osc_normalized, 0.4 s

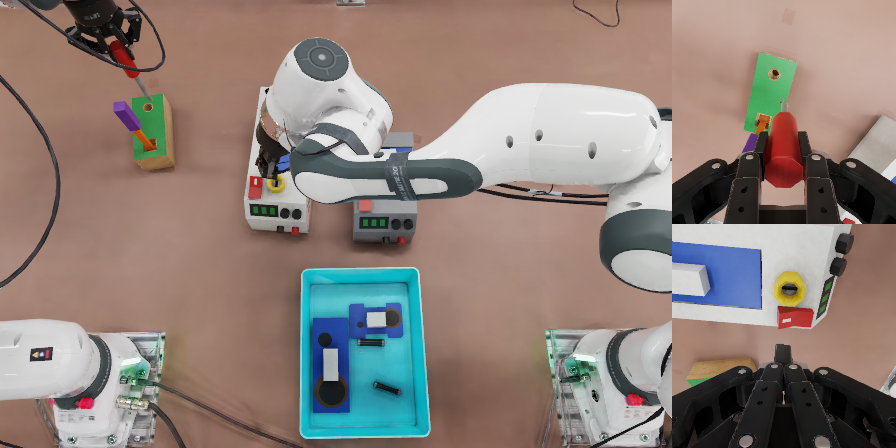R 372 180 227, 4 38 -92, -100 1 -4, 0. L 582 456 279, -2 2 -100, 41 -91 -3, 27. Camera -38 27 1054, 32 1 -95, -1 -100 -1

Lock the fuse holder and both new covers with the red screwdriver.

[-0.013, 0.060, -0.166, 0.015, 0.019, -0.057, 1.00, 0.071, 0.155, -0.151, 0.003, 0.008, 0.106, 1.00]
